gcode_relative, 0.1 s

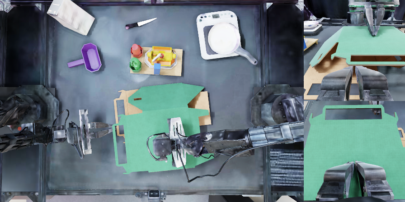R -101 -9 93, -7 67 -74, 100 9 -1, 0. L -58 145 79, 10 -97 -21, -99 -10 0, 0. Camera 2 4 852, 4 1 -100, 0 -100 -1

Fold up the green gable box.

T1 G91 G1 X0.5 Y0.5 Z0.0
T2 G91 G1 X0.3 Y-0.9 Z7.7
